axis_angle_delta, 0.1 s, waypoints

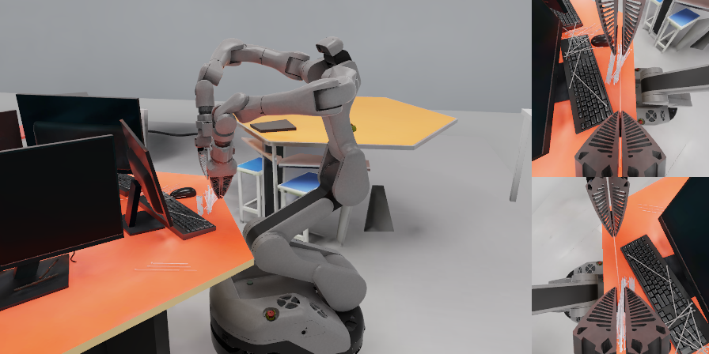R 323 6 147, 2 34 -94, 100 -10 -1, 15. L 319 173 134, -1 -38 -93, -100 -1 1, 1. Base. Camera 620 1833 814, -26 -90 -34, -96 27 0

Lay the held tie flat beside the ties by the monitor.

right position: 0.9 -2.4 -0.3; rotation: -0.06 -0.05 -1.00 2.5; gripper: 1.7
left position: 0.3 2.4 0.0; rotation: -0.24 -0.36 -0.90 2.8; gripper: 0.0
base: 0.0 0.0 0.0
